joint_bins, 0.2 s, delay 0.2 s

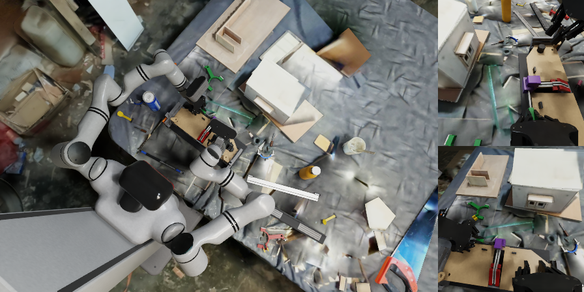R joints 71 86 -117 -110 -120 -102 255, 372 -77 166, 42 9 -90, 15 -99 -3, 26. L joints -62 -90 101 47 98 87 -112, 425 86 96, 1 -49 -87, -100 -2 0, 10. Camera 179 -200 1321, 14 11 -98, 63 -78 0

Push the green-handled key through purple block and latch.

128 128 128 128 128 128 128 106 126 126 129 128 129 127 126 0
